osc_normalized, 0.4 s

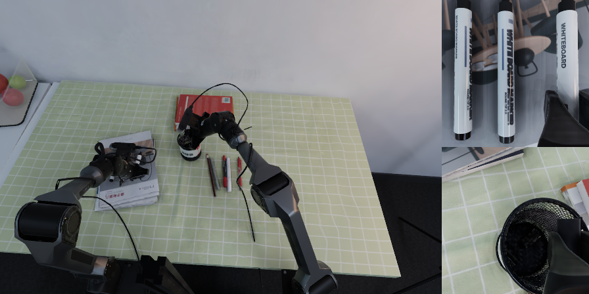R 470 102 120, 31 53 -79, 95 -25 20, 17. L 328 292 58, 39 -1 -92, 0 -100 1, 15. Camera -98 -43 910, 55 3 -83, 8 -100 2

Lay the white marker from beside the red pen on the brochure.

[0.002, -0.002, 0.003, 0.000, 0.000, 0.000, 1.00, -0.003, 0.000, -0.075, 0.008, -0.002, 0.006, 1.00]
